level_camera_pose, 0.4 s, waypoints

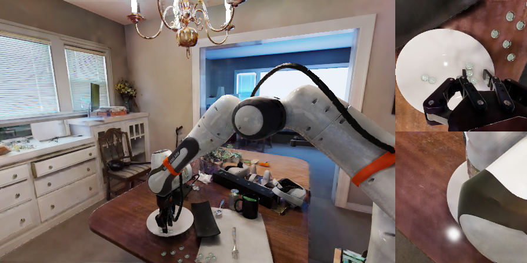R -131 580 736, 6 100 -3, -33 -1 -94, 42. Camera 621, 0 20 98, 100 0 0
R467645434506600497467499406042

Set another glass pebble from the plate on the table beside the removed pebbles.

R467644437508600497468500405042
